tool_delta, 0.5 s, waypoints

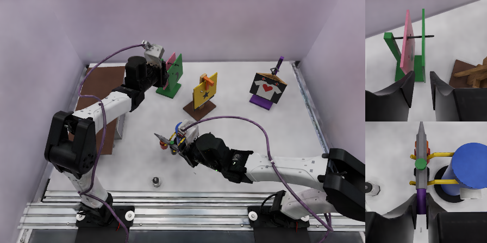R -22 713 334, -71 45 54, 59 -2 80, 13. L -91 624 639, 44 26 86, 90 -5 -44, 25. Camera 827, -2 84 54, 100 3 0

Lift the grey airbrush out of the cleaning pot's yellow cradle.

R535501477500500500487 L502500500500500500501
